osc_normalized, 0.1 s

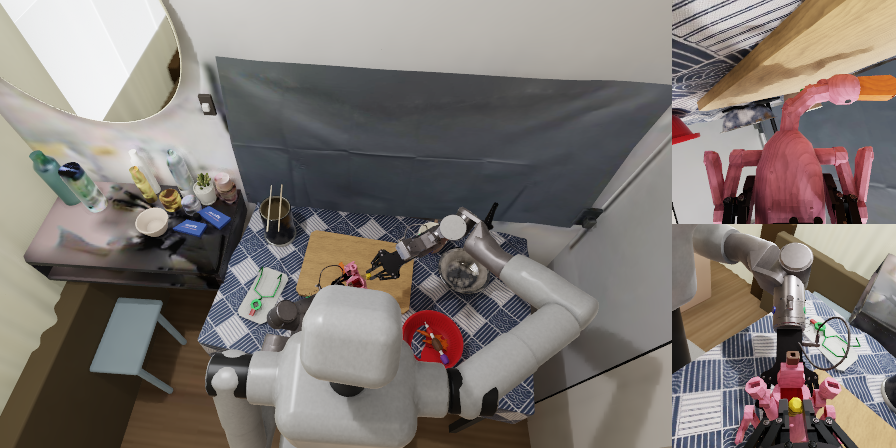R 333 -55 241, -33 79 -52, 81 52 27, 13. L 346 -16 123, 57 -74 -36, 82 51 26, 62. Camera -181 10 1243, 56 4 -83, 7 -100 0

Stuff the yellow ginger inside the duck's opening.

[-0.011, 0.040, -0.015, 0.004, -0.001, -0.006, 1.00, 0.000, 0.000, 0.000, 0.000, 0.000, 0.000, 0.40]
